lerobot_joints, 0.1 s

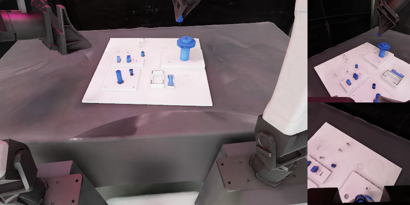R joints 14 104 96 -46 -6 -10, 428 -135 163, 54 25 -80, 43 -90 1, 18. L joints 6 71 41 1 54 23, 330 156 156, 59 -75 -28, -78 -62 2, 73. Camera -137 -2 393, 68 -5 -73, -10 -99 -3
{"right_j1.pos": 13.7, "right_j2.pos": 103.9, "right_j3.pos": 96.0, "right_j4.pos": -46.0, "right_j5.pos": -6.5, "right_j6.pos": -10.3, "right_grip.pos": 24, "left_j1.pos": 6.1, "left_j2.pos": 70.6, "left_j3.pos": 40.6, "left_j4.pos": 0.9, "left_j5.pos": 54.1, "left_j6.pos": 23.3, "left_grip.pos": 99}

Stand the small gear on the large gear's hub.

{"right_j1.pos": 12.2, "right_j2.pos": 93.3, "right_j3.pos": 86.9, "right_j4.pos": -43.6, "right_j5.pos": -8.3, "right_j6.pos": -12.4, "right_grip.pos": 0, "left_j1.pos": 6.1, "left_j2.pos": 70.6, "left_j3.pos": 40.6, "left_j4.pos": 0.8, "left_j5.pos": 54.1, "left_j6.pos": 23.3, "left_grip.pos": 100}
